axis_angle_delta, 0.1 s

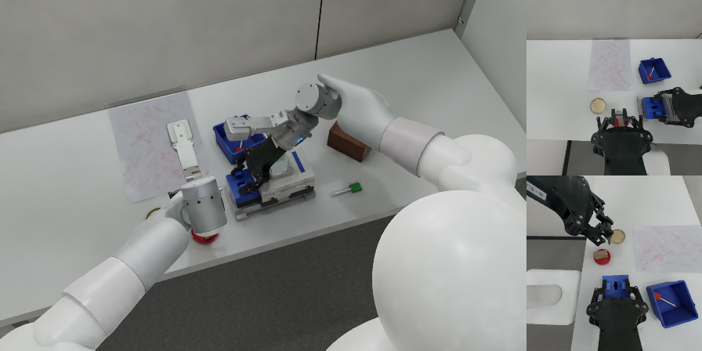R 550 101 99, -5 67 -74, 100 7 0, 44. L 526 218 149, 64 5 -77, 7 -100 0, 18. Camera -76 235 1119, 51 -15 -84, -28 -96 0

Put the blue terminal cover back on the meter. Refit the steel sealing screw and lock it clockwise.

right position: 0.0 -0.2 -0.1; rotation: 0.03 -0.16 -0.99 0.4; gripper: 5.8
left position: 0.0 0.0 0.0; rotation: 0.08 1.00 -0.01 0.1; gripper: 0.0
